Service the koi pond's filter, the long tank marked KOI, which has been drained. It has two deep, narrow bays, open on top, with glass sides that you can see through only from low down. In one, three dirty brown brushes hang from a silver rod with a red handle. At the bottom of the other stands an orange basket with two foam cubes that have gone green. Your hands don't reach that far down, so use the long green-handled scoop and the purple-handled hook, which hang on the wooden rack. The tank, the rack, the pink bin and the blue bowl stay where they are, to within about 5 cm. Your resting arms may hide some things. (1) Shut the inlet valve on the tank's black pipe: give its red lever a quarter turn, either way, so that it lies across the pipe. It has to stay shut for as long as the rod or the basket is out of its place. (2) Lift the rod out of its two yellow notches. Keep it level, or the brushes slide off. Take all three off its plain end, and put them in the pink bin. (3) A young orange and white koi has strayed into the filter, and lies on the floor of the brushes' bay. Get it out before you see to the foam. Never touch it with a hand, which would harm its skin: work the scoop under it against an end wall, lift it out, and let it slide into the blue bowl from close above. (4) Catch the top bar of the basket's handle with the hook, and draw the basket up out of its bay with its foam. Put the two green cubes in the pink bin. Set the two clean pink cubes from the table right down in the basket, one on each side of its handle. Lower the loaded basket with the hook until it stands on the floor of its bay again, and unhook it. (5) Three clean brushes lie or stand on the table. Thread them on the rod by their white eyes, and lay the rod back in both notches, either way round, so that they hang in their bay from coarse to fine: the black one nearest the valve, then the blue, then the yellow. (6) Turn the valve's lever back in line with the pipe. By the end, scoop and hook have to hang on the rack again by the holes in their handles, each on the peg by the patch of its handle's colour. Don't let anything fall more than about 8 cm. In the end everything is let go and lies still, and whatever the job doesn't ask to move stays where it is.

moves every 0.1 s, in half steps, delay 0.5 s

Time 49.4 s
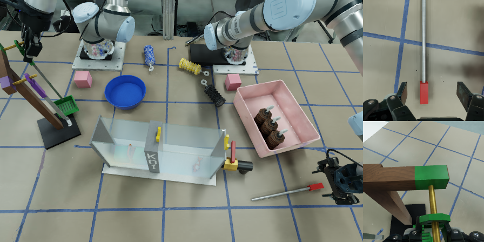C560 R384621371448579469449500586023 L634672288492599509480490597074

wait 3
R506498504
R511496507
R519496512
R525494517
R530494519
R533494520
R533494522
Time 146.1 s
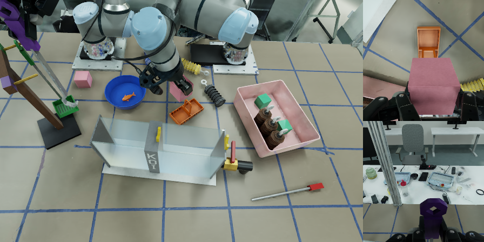C560 R438559320505555416400500493023 L511649363529593523436501577058

L508566512
L505534507
L503518503
L503508501
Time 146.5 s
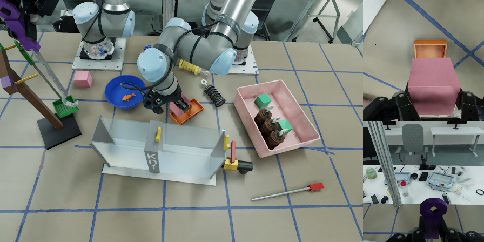C560 R438559320505555416400500493023 L511673365529593523437501577058

L503506501
L503504501
hold
hold
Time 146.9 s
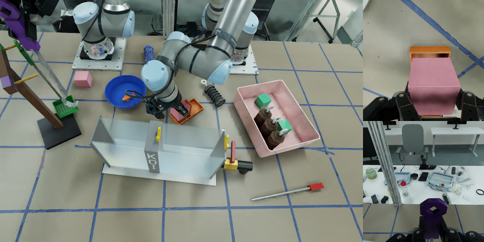C560 R438559320505555416400500493023 L512680366529593523437501577058

L508508504
L512516509
L514524510
L514528510
L511532507
L508534504
L503536503
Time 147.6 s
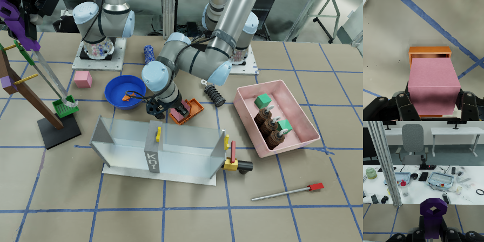C560 R438559320505555416400500493023 L513681367529593523437501577058

L503536501
L500526500500500500517
L500518500500500500517
L500510500500500500517
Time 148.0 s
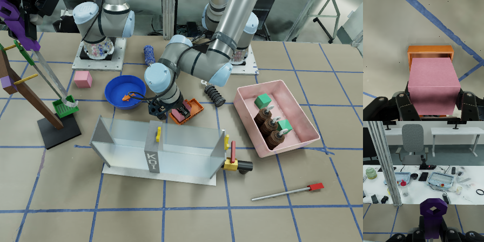C560 R438559320505555416400500493023 L514685368529593523437501577058

L500506500500500500517
L500502500500500500513
hold
hold
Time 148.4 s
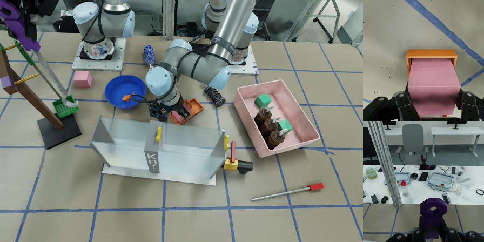C560 R438559320505555416400500493023 L514689368529593523437501577058

hold
hold
hold
hold
